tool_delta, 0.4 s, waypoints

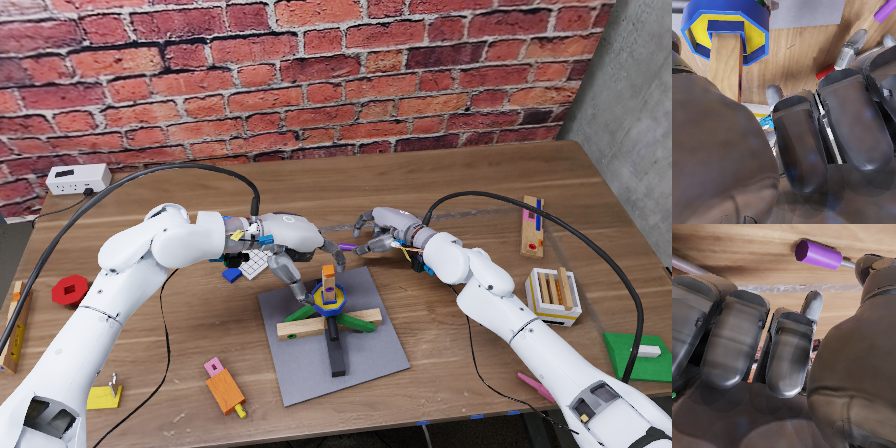R 47 822 642, -56 83 2, -11 -5 -99, 32, tips -58 -145 231, -56 -185 231, -26 -147 132, -5 -150 127, 11 -158 120. L -29 713 464, 20 97 -16, 59 1 81, 73, tips -84 127 218, -83 213 217, -34 149 119, -14 153 120, 4 157 115. Camera 873, 0 76 65, 100 0 0

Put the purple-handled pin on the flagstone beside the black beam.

R506479540505507496501t500500500m500500500r500500500l500500500 L500500500500500500503i500500500m500500500l500500500
